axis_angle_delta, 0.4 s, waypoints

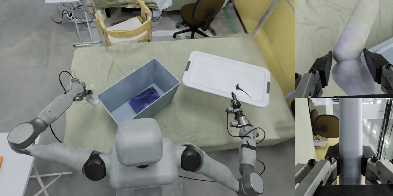R 431 -659 388, 100 -2 0, 0 0 100, 22. L 541 372 364, 37 4 -93, 19 -98 3, 46. Camera -127 -26 1530, 46 -3 -89, -9 -100 -2

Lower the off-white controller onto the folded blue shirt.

right position: 0.0 0.0 0.0; rotation: 0.61 0.72 0.33 0.1; gripper: 0.0
left position: 0.4 -9.3 2.3; rotation: 0.02 -0.01 -1.00 12.0; gripper: 0.0
